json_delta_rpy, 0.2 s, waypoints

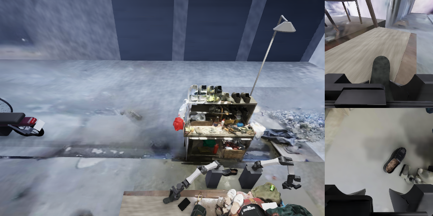R -160 -626 -67, -38 -11 -92, -36 93 4, 73. L -384 852 36, -47 76 -45, 85 53 0, 61. Camera -1209 934 1946, 81 2 -59, 3 -100 0

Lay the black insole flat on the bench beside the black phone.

{"right": {"position": {"x": -36.5, "y": 8.6, "z": -30.1}, "rotation": {"roll": -1.8, "pitch": 2.5, "yaw": -9.6}}, "left": {"position": {"x": -10.8, "y": 4.6, "z": -10.9}, "rotation": {"roll": 1.4, "pitch": 1.0, "yaw": 1.1}, "grip": 0.75}}
